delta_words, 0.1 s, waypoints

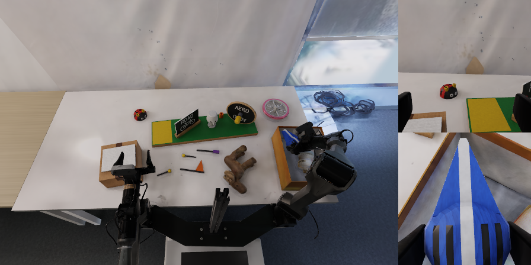R 445 853 489, -24 87 44, 88 -1 48, 75. L -266 741 382, -8 2 100, 100 3 8, 99. Camera 966, -1 84 55, 100 1 0

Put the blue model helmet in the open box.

R left 1 down 42 away 1 tipaway 0 close 41 L right 0 open 1
